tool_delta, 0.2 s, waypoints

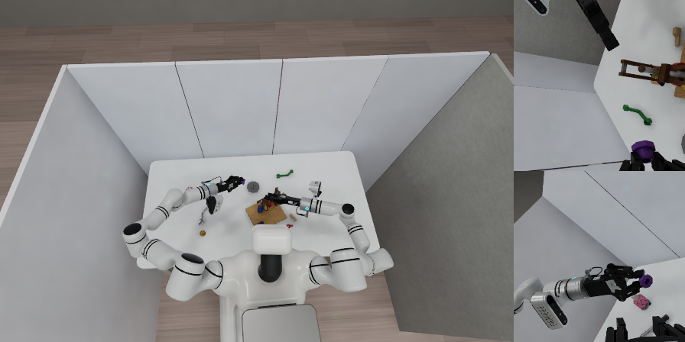R 66 1088 467, -94 18 29, 32 74 59, 35. L -67 1129 563, 76 41 50, -28 91 -32, 17. Camera 1356, 1 88 48, 100 -1 0

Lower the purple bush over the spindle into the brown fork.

R502501500500500500501 L521490498510504485483
